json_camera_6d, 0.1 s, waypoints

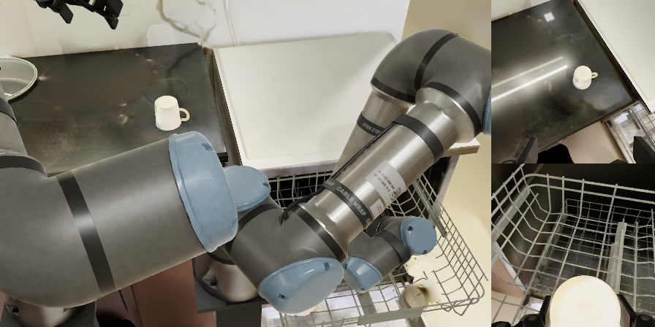R 251 170 1302, -29 9 95, 91 -28 30, 63. L -276 -256 931, 14 35 93, 96 18 -21, 88. Camera 805, 0 -74 -67
{"right": {"position": [0.251, 0.170, 1.302], "rotation": [-0.294, -0.956, 0.006, 0.912, -0.278, 0.303], "gripper": 0.063}, "left": {"position": [-0.276, -0.256, 0.931], "rotation": [0.239, -0.921, 0.307, 0.961, 0.179, -0.210], "gripper": 0.088}}

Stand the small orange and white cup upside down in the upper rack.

{"right": {"position": [0.236, 0.217, 1.370], "rotation": [-0.290, -0.957, 0.001, 0.913, -0.276, 0.302], "gripper": 0.022}, "left": {"position": [-0.276, -0.256, 0.932], "rotation": [0.229, -0.923, 0.310, 0.964, 0.171, -0.202], "gripper": 0.088}}
